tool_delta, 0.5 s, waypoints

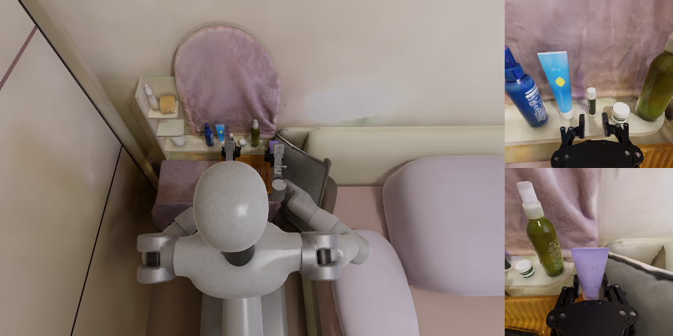R 114 1079 714, -3 26 96, 100 0 3, 34. L -84 1095 746, 0 26 97, 100 0 0, 28. Camera 1141, 1 87 50, 100 -2 0

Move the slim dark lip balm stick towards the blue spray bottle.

R500500500500500500485 L509499539500500500499
